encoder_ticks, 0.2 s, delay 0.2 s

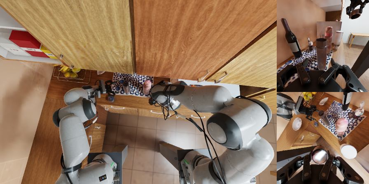R joints 0 32 25 -135 55 166 -69, 433 -55 346, -3 43 -90, 57 -73 -37, 59. L joints 17 87 -1 -72 -79 109 157, 605 236 164, 22 -91 -34, -97 -24 0, 89. Camera 204 63 1457, 26 -1 -96, -3 -100 0
2047,2410,2332,508,2674,3932,1265,59,2238,3039,2034,1233,1150,3289,3830,89

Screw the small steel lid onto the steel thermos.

2047,2410,2332,508,2674,3932,1265,19,2212,3068,2006,1261,1137,3323,3827,89
